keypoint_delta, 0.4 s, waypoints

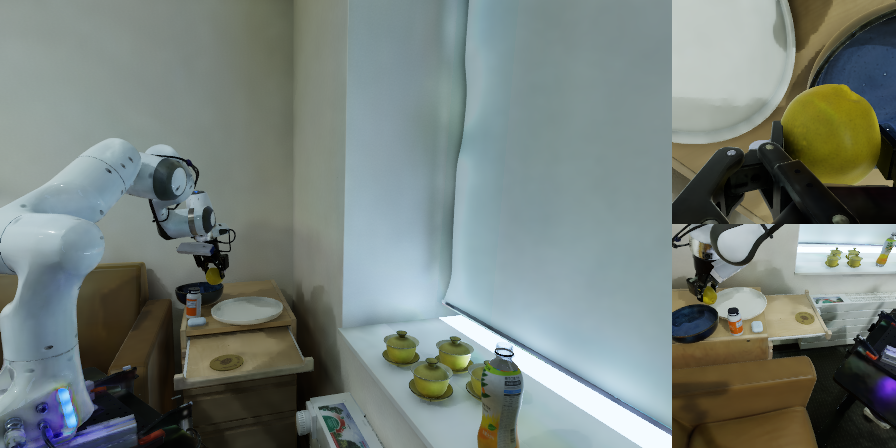R -473 393 1504, 6 96 28, -95 -3 32, 59. Camera 558, 0 13 99, 100 1 0

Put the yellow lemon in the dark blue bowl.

R429538536448492542520497491
